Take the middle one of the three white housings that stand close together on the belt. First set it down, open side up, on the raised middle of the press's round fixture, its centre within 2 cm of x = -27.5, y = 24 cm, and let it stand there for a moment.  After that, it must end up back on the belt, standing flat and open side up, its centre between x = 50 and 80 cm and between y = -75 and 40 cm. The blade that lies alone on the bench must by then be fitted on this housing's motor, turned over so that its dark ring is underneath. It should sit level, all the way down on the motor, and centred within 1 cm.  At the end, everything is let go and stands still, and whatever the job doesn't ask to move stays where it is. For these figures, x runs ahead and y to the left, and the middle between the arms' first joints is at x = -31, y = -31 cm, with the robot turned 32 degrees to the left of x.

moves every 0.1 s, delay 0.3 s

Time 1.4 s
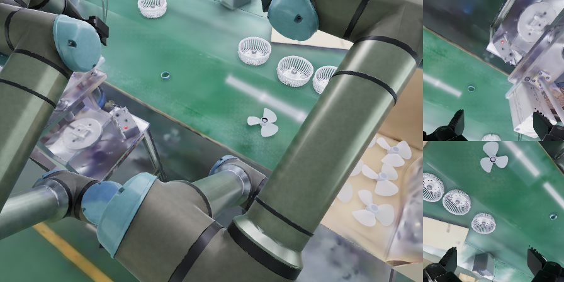C558 R548592399502580559401511488087 L420614403501587549400500501088

L571506591506503501500
L586514596506504502500
L601524596507504501500
L616535593507504501500
L627546584508504500500
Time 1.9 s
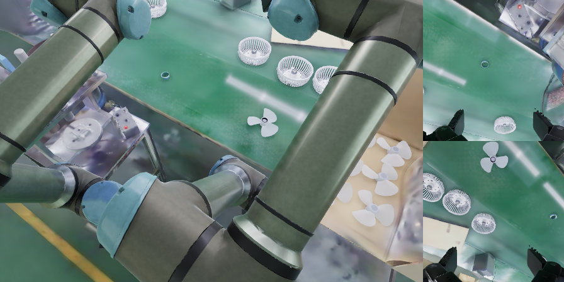C558 R548592399502580559401511488087 L447615440501583555400497505088

L583533551505503500500
L587540542506503500500
L601551539506503499500
L591546533505503499500
L588551523505503499500
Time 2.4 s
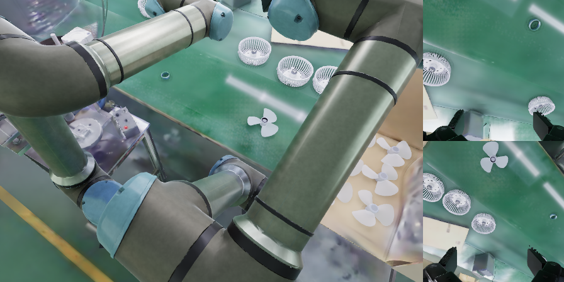C558 R548592399502580559401511488087 L490630470503578563401496510088

L595560517506503498500
L585555514505503499500
L577555505504502498500
L578560498505502498500
L600580493506503497500
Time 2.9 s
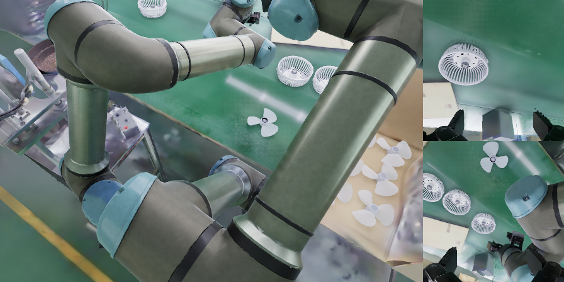C558 R548592399502580559401511488087 L533655482508572569401497515088

L582573487505503498500
L564561486504503498500
L546546487503502498500
L528528491
L513512496
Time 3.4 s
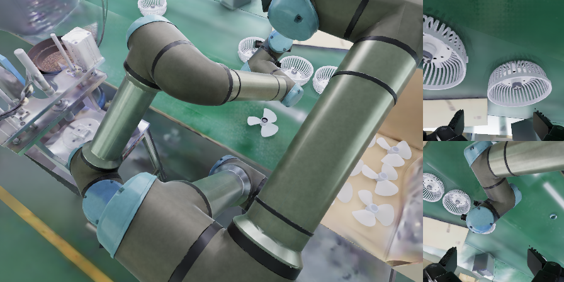C558 R548592399502580559401511488087 L572687478514566574402499519088

L503503499
hold
hold
hold
hold
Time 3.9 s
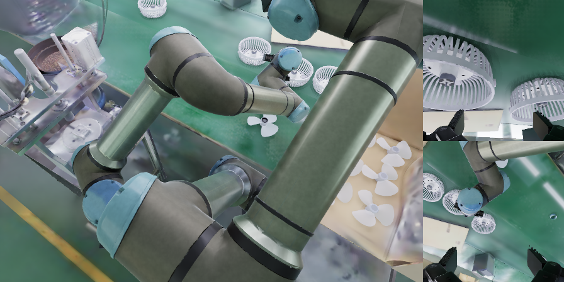C558 R548592399502580559401511488087 L578694476515565575402500520088

L502505503501500500460
L504510506501500500460
L506512508500500500460
L505511509500500500460
L504512508500500500474
L504513507500500500484
L503514505500500500493
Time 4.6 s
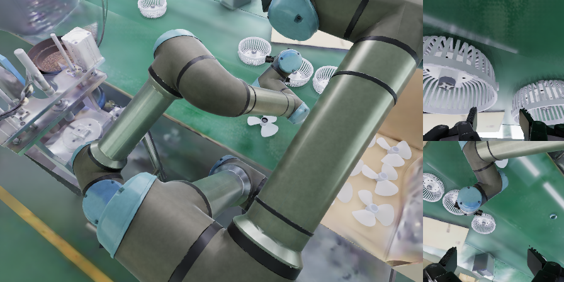C558 R548592399502580559401511488087 L580697478515564575402500520052

L502514504
L501513502
L500511502
L500509501
L500508501
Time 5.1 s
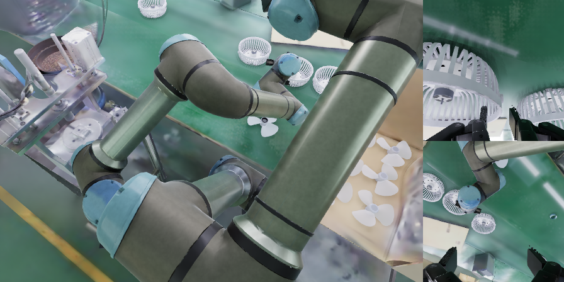C558 R548592399502580559401511488087 L581704480515564575402500520031

L500504501
hold
L500499501500500500469
L500499501500500500469
L500500500500500500470
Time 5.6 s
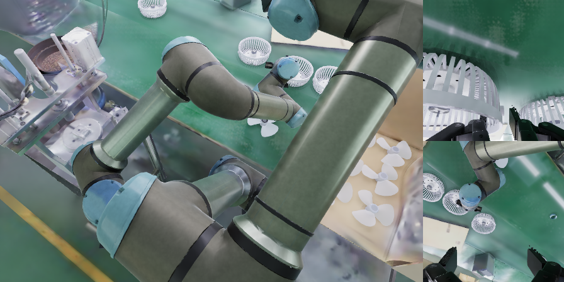C558 R548592399502580559401511488087 L581707480515564575402500520031

L500500500500500500485
L500500500500500500493
L500500500500500500493
L499494498500500500493
L498489497
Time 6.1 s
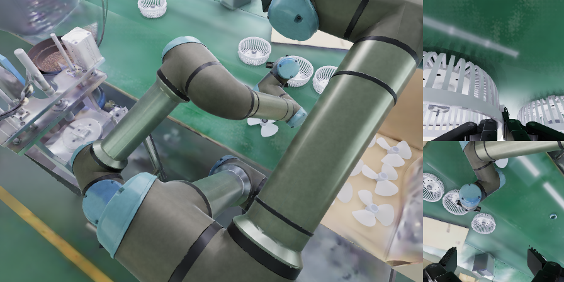C558 R548592399502580559401511488087 L581707480515564575402500520008

L498483496
L499482496
L498483494
L496484492
L495484491
L496484491
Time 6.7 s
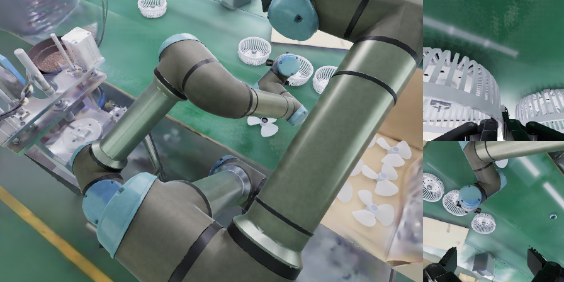C558 R548592399502580559401511488087 L580702479515565575402499520008

L498489494
L500494497
L501497499
L501497499
L500497499
